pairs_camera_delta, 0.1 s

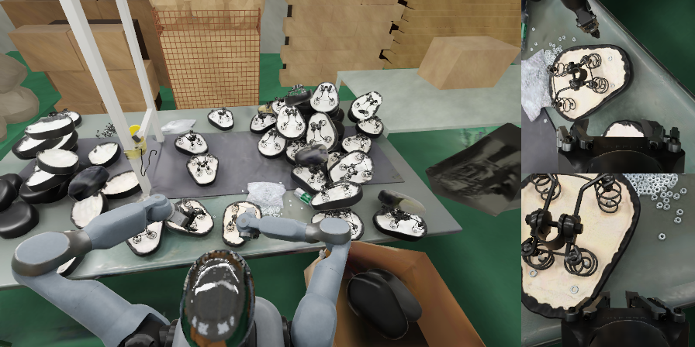R -50 340 1258, 2 45 89, 99 10 -7, 22. L -285 238 1157, 35 36 86, -49 86 -16, 76. Camera 1224, 2 -70 -71

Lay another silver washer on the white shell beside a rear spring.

R: position x=+34 y=+0 z=+6 rotation rx=+0.0 ry=-1.0 rz=-1.0 grip=+1 | L: position x=+23 y=-12 z=+16 rotation rx=+1.4 ry=+2.1 rz=+8.6 grip=-1
